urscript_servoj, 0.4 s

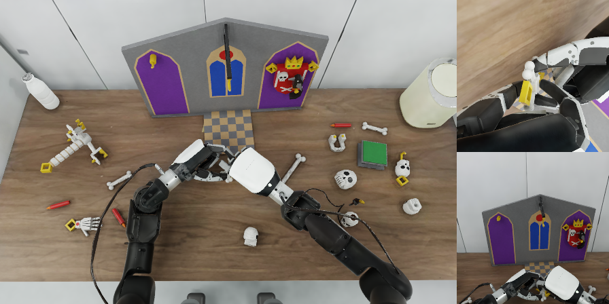R joints -24 -25 44 -3 -76 -2 -5, 452 -7 65, 56 28 -78, 25 84 48, 17, tips -7 137 176, -5 175 171, -12 129 110, -34 125 105, -51 127 109. L joints -20 4 1 15 22 -14 -42, 450 -4 62, -36 -90 -26, 81 -44 39, 30, tips 53 131 170, 49 183 164, 41 131 105, 62 128 97, 78 128 96. Camera 149 0 849, 41 0 -91, -1 -100 0
servoj([-0.4234, -0.4447, 0.7756, -0.0587, -1.3226, -0.0365, -0.0854]) # right
rq_move(212) # right
set_thumb([-0.007, 0.137, 0.176]) # right
set_index([-0.005, 0.175, 0.171]) # right
set_middle([-0.012, 0.129, 0.110]) # right
set_ring([-0.034, 0.125, 0.105]) # right
set_little([-0.051, 0.127, 0.109]) # right
servoj([-0.3504, 0.0641, 0.0222, 0.2628, 0.3867, -0.2389, -0.7297]) # left
rq_move(178) # left
set_thumb([0.053, 0.131, 0.170]) # left
set_index([0.049, 0.183, 0.164]) # left
set_middle([0.041, 0.131, 0.105]) # left
set_ring([0.062, 0.128, 0.097]) # left
set_little([0.078, 0.128, 0.096]) # left

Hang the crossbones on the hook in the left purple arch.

servoj([-0.4229, -0.4444, 0.7749, -0.0580, -1.3236, -0.0368, -0.0851]) # right
rq_move(255) # right
set_thumb([-0.007, 0.140, 0.175]) # right
servoj([-0.3513, 0.0661, 0.0222, 0.2639, 0.3849, -0.2402, -0.7309]) # left
rq_move(93) # left
set_thumb([0.056, 0.119, 0.171]) # left
set_index([0.052, 0.192, 0.164]) # left
